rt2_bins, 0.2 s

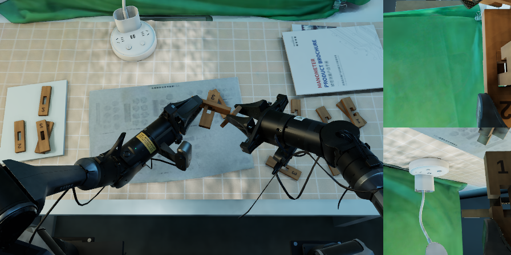R 281 -91 204, 48 71 -52, -81 59 5, 24. L 309 -3 186, 69 -72 -6, -5 4 -100, 25. Camera -21 -4 855, 38 1 -92, 2 -100 0

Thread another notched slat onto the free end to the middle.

0 130 127 130 128 128 128 255 128 128 128 128 128 128 255
